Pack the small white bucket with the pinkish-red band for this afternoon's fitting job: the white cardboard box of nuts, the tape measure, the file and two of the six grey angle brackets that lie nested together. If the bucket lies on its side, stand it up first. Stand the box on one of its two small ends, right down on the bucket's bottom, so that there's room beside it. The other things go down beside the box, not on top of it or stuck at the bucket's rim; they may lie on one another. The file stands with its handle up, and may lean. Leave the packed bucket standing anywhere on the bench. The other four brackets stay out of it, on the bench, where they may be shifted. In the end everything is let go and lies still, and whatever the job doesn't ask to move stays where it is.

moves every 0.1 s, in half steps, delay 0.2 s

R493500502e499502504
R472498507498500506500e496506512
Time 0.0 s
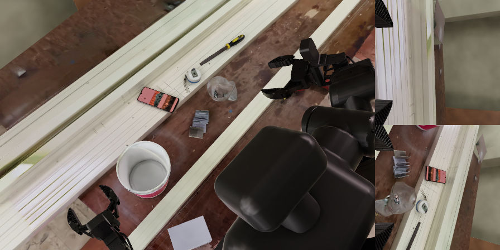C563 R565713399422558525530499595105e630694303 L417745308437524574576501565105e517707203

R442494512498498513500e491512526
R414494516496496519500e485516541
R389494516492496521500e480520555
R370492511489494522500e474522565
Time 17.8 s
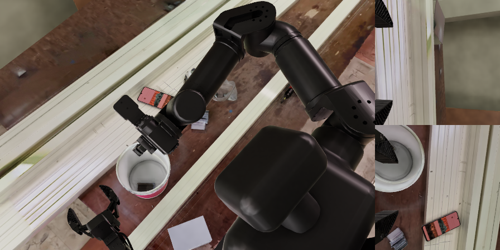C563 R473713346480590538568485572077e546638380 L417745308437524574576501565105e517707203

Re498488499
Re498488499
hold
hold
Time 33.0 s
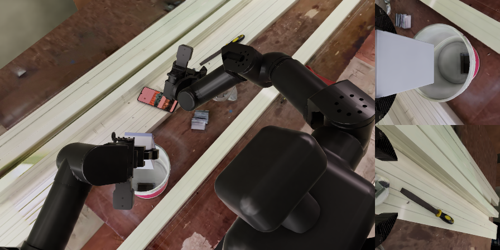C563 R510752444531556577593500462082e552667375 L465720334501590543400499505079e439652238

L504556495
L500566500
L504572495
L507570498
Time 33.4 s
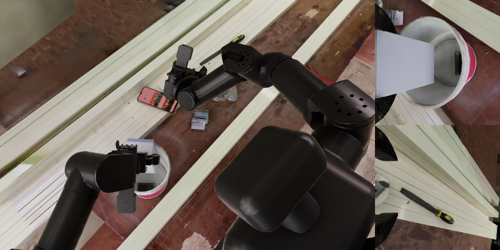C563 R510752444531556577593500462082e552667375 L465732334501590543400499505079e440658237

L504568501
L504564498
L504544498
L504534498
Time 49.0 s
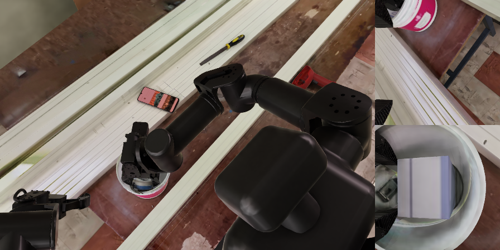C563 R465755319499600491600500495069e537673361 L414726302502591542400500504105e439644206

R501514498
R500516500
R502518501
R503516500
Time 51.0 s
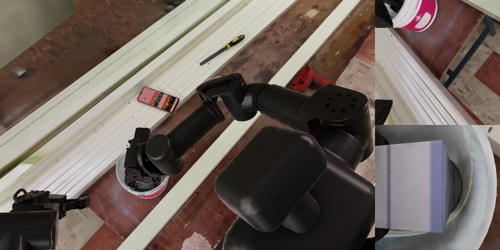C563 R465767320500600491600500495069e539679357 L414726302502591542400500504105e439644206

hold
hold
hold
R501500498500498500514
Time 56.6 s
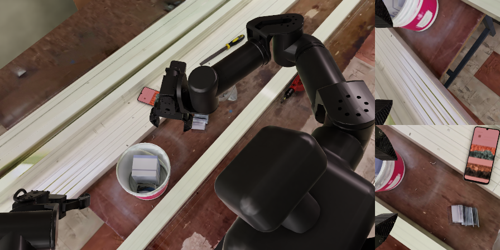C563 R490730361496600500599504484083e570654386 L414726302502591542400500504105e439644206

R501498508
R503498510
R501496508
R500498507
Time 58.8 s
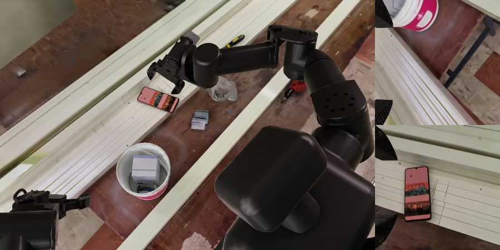C563 R481736413471594520581535452083e582667383 L414726302502591542400500504105e439644206

R710578704521546495500e562534476
R732574670520540490500e559526477
R729564633518536486500e553518479
R706552594513528485500e543514482
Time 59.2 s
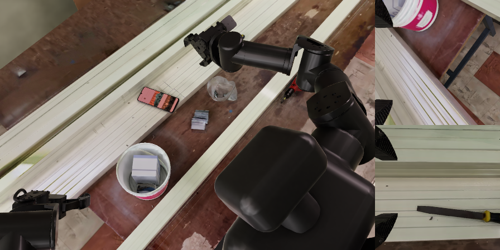C563 R516749458480588544562546436083e593674379 L414726302502591542400500504105e439644206

R661536561508520489500e532510486
R601520532503512492500e519504491
R540508510501504496500e507502498
R507504500
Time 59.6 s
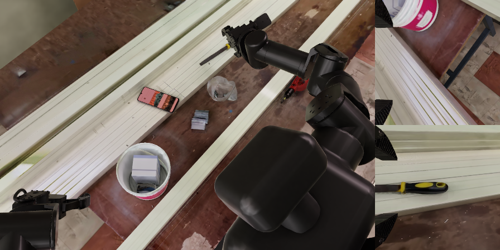C563 R553758476496584554554547430083e601677375 L414726302502591542400500504105e439644206

hold
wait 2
R499514502
R498524506
R498526506
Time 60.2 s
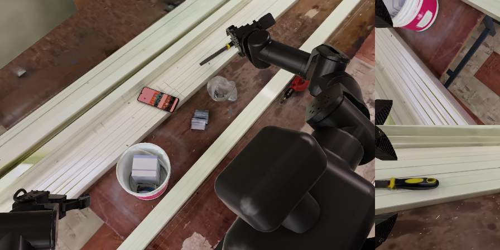C563 R556759477497584554554547430083e602677375 L414726302502591542400500504105e439644206

R498526506
R498528506
R498526506
R497524508
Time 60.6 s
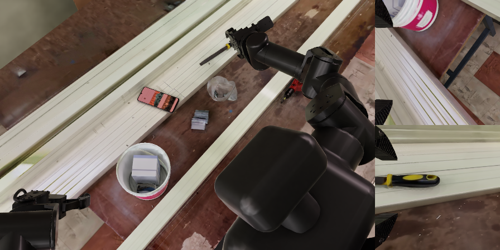C563 R555764479497584554554547430083e597679375 L414726302502591542400500504105e439644206

R498526509
R497526508
R498524506
R498520506
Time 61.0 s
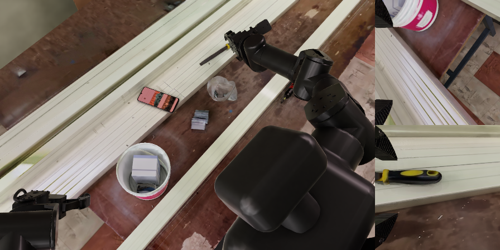C563 R555769480497584554554547430083e591680375 L414726302502591542400500504105e439644206

R498520506
R498516506
R500508500499502502495
R505502496499502502495
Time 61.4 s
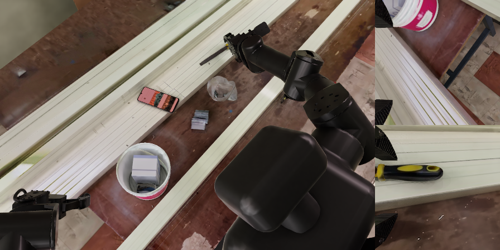C563 R555774481497584554554547430083e585680375 L414726302502591542400500504105e439644206

R509498494496504505486
R513496492492504507488
R514492495491504508491
R510496497494504505500
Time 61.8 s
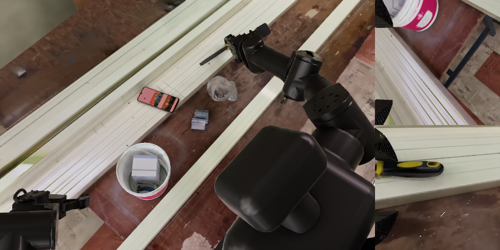C563 R555774480496585552551547428074e585680375 L414726302502591542400500504105e439644206

R511494495494504508487
R512490491491506513487
R520488493489508512479
R518488493490508510485
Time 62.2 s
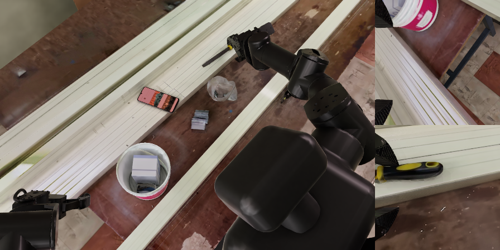C563 R557773479492588548546546424063e589679376 L414726302502591542400500504105e439644206

R514488495493508510482
R511488495496510509488
R507494498496508505465
R503500500499502502470
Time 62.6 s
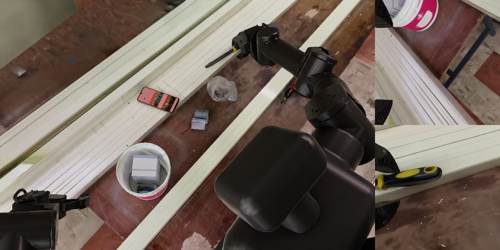C563 R560771478488590543538544419042e594678376 L414726302502591542400500504105e439644206

R500500500500500500479
R500502497500500500484
R500502497500500500484
R501502498498500499484
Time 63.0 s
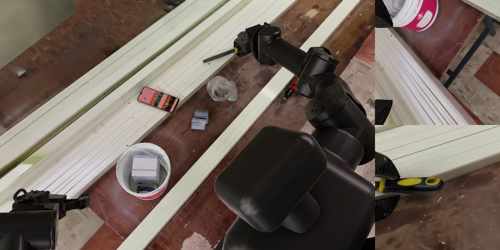C563 R560770478487590543536544418026e595678376 L414726302502591542400500504105e439644206

hold
hold
hold
hold
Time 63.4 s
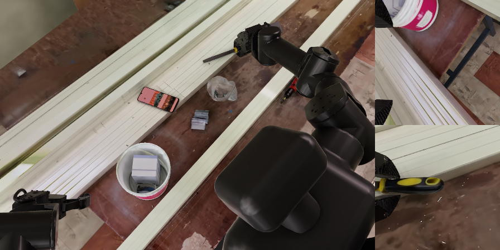C563 R560770478487590542535544417026e595678376 L414726302502591542400500504105e439644206

R500476493
R500452490502498501490
R489424485509492504490
R482416474513488502490
R467418461516482502490
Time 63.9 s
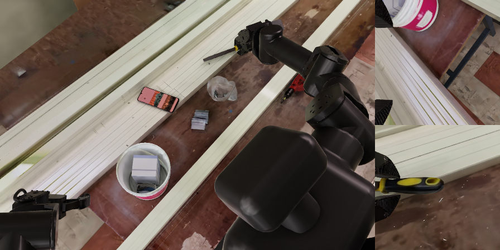C563 R560764476487589543536545418026e602676375 L414726302502591542400500504105e439644206

R457422454518478503490
R460436456515480503490
R467448464513482502490
R483470480507490500490
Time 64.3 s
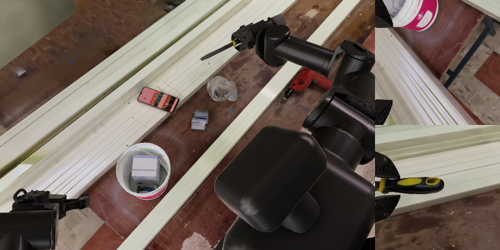C563 R554748469479584551544554428026e617671372 L414726302502591542400500504105e439644206

R495490494
R500496500
R499496502
R499496502
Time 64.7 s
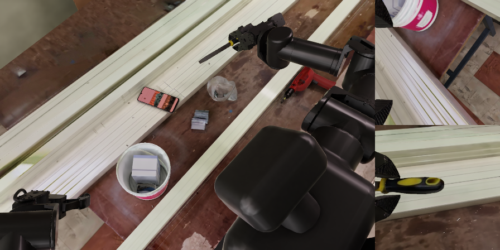C563 R551743465476582553548557434026e622667371 L414726302502591542400500504105e439644206

R498494503
R498494503
R498494503
R499496502
R499496502
R499496502
R499496502
R499496502
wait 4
R496498502502498501490e500500500
R483494503507494500490e497504500
R463490503514488498490e492506501
R437486498520480497490e485510504
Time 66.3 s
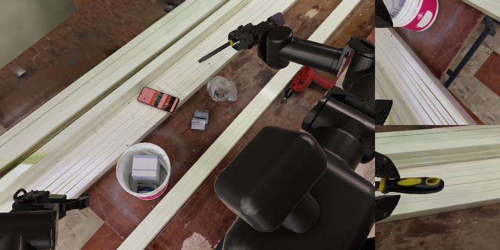C563 R550742466475581554549558435026e622667371 L414726302502591542400500504105e439644206

R415478495525474496490e479512505
R392468488531468498490e475514507
R369458476536460499490e472516507
R349450459539456501490e468516509
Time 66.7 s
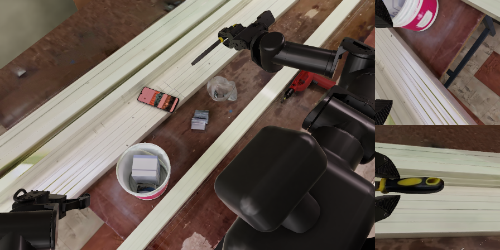C563 R537737467468571563559567454026e619669372 L414726302502591542400500504105e439644206

R333438440542450504490e465514511
R322428414546444504490e462512512
R317420391548442505490e458510514
R317418361548438505490e455508514
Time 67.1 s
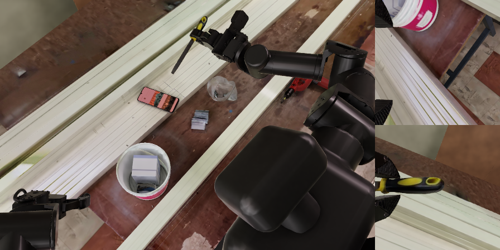C563 R505725458446550568566575498026e612672374 L414726302502591542400500504105e439644206

R324416334550436509490e454504516
R342418313550434509490e454500516
R362426292550432509490e454498516
R386434283549434511490e454494516
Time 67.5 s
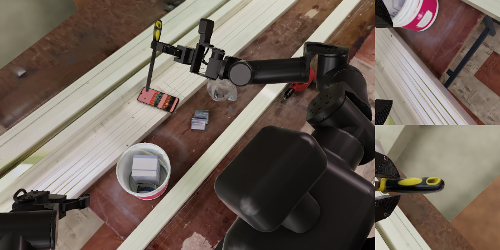C563 R469707428416523550550568554026e604673377 L414726302502591542400500504105e439644206

R414450279546436509490e455492514
R440464280544438508490e458488514
R466476296541442508490e461486513
R486490313538446506490e465486511
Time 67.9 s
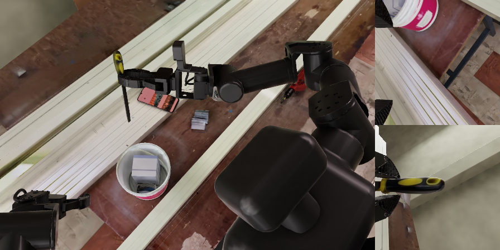C563 R448694384401505510511543590026e595672380 L414726302502591542400500504105e439644206

R501500337534452505490e470486510
R510504364529460504490e474488508
R515510395523468502490e480490507
R513510425518476503490e484492505
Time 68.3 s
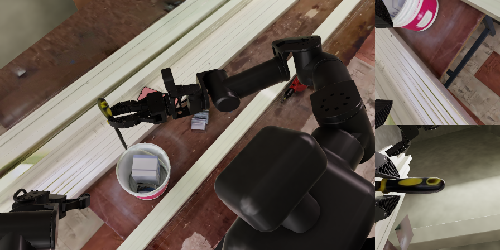C563 R446692347404503474474517595026e589670382 L414726302502591542400500504105e439644206

R508508456510486503490e490494503
R503502482e494498501
hold
hold
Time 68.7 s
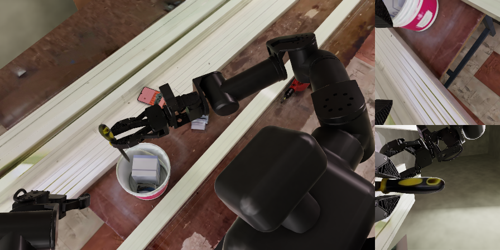C563 R448694334408505460461507592026e586668383 L414726302502591542400500504105e439644206

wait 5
R492512497
R486520495
R485526494
R489528495
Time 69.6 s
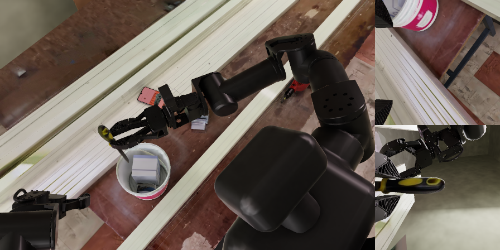C563 R447695333409505460460506592026e585669382 L414726302502591542400500504105e439644206

R492530497
R494532498
R494532498
R495528496
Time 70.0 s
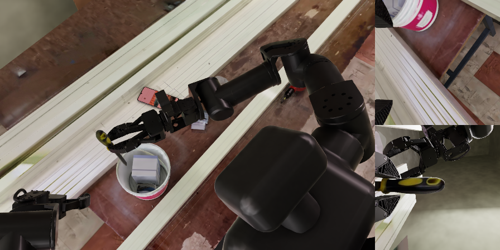C563 R445700332409505460460506591026e582672381 L414726302502591542400500504105e439644206

R498528499
R500530500
R502534501
R502534501
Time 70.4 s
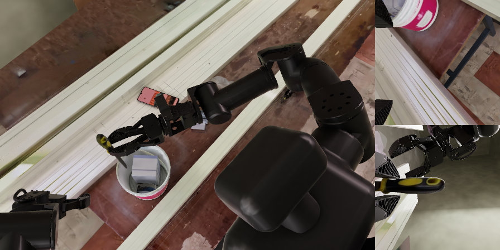C563 R444705332409504460460506591026e580675379 L414726302502591542400500504105e439644206

R502534501
R503534500
R503534500
R500524500
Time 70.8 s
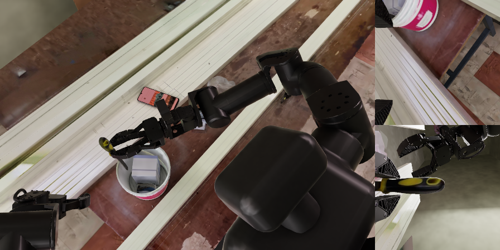C563 R444711332409504460460506591026e579677377 L414726302502591542400500504105e439644206

R500524500
R502528501
R503534500
R503534500
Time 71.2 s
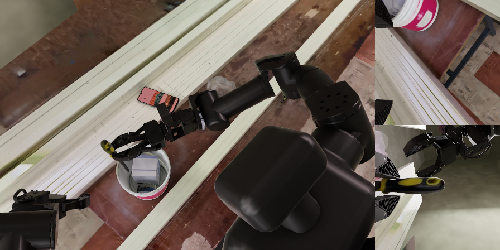C563 R444716332409504460460506591026e578680375 L414726302502591542400500504105e439644206

R503532500
R502532501
R502530501
R501526498
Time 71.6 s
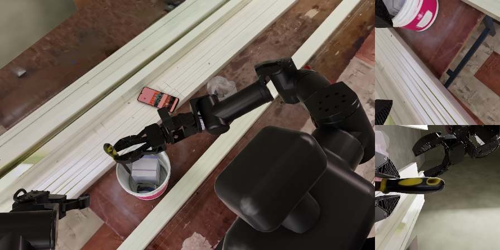C563 R445722332409504460460506591026e577683373 L414726302502591542400500504105e439644206

R501518498
R501516498
R502516501
R502520501
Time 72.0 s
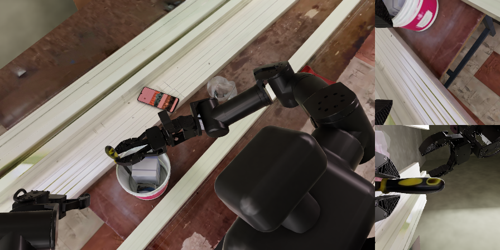C563 R445726332409505460460506591026e576685371 L414726302502591542400500504105e439644206

R502518501
R501516498
R501514498
R501514498
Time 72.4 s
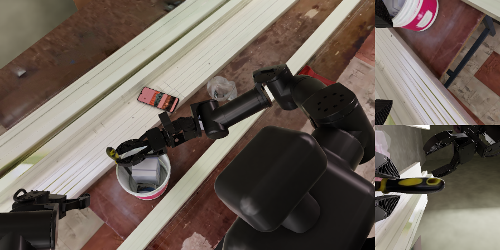C563 R445729332409505460460506592026e575686370 L414726302502591542400500504105e439644206

R502514501
R502512501
R502510501
R501510498
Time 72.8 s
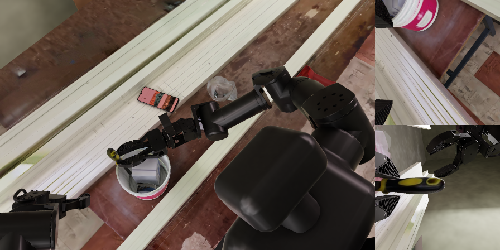C563 R445731332409505460460506591026e575687369 L414726302502591542400500504105e439644206

R501510498
R501510498
R502510501
R500510500
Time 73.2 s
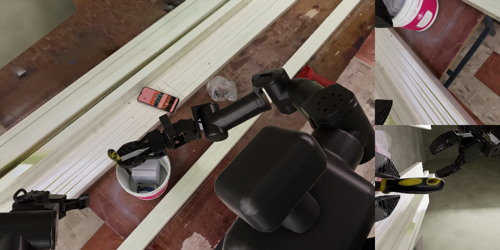C563 R445733332409505460460506591026e574688368 L414726302502591542400500504105e439644206

R500510500
R500508500
R502510501
R502508501
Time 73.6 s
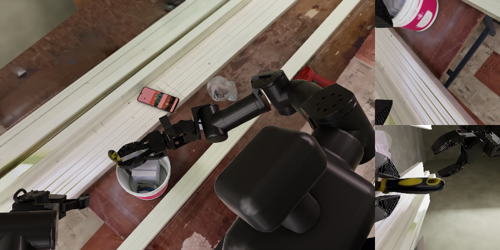C563 R445734332409505460460506591026e574689367 L414726302502591542400500504105e439644206

R500504500
hold
hold
hold
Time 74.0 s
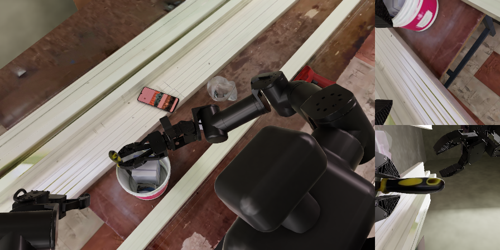C563 R445735332409505460460506591026e573689366 L414726302502591542400500504105e439644206

R500504500
R502506501
R502506501500502500530
R499502502500502500530
R500500500498500499525
R500502500500500497509
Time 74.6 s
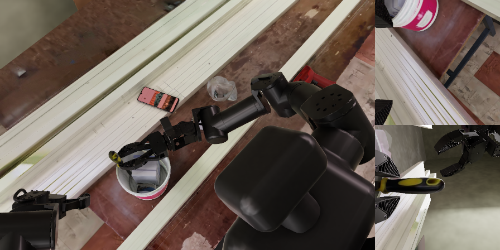C563 R445736332408505460461506592038e573690366 L414726302502591542400500504105e439644206

hold
hold
R502504501
R502504501
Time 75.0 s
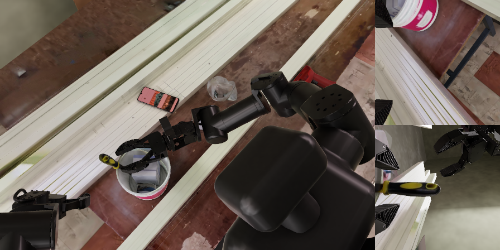C563 R445736332408505460461507592054e574689366 L414726302502591542400500504105e439644206

R515494506
R529484514
R548470523502500501508
R558460525500500500508
R574452532500500500523
